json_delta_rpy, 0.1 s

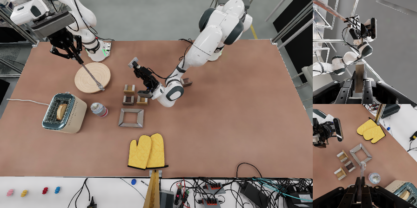R 458 -317 493, 31 23 -92, 78 -62 11, 8. L 410 -94 407, -34 -58 74, 38 64 67, 17. Camera 828 28 931, -35 -1 -94, 0 100 -1

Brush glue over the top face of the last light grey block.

{"right": {"position": {"x": -8.3, "y": 5.6, "z": 5.4}, "rotation": {"roll": 0.3, "pitch": -1.7, "yaw": -0.3}, "grip": 0.00}, "left": {"grip": 0.00}}
